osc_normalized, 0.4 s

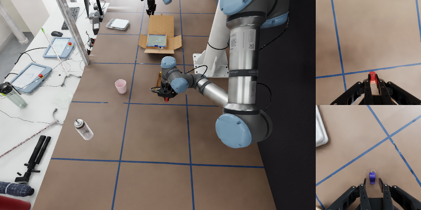R 499 -656 46, 0 0 -100, -53 -85 0, 44. L 342 403 79, 0 0 -100, 99 -15 0, 20. Camera 372 1111 1020, 2 -57 -82, -100 -3 -1

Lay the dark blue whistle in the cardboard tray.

[0.000, -0.004, -0.026, 0.000, 0.000, 0.005, -0.01, 0.000, 0.000, 0.000, 0.000, 0.000, 0.000, 1.00]
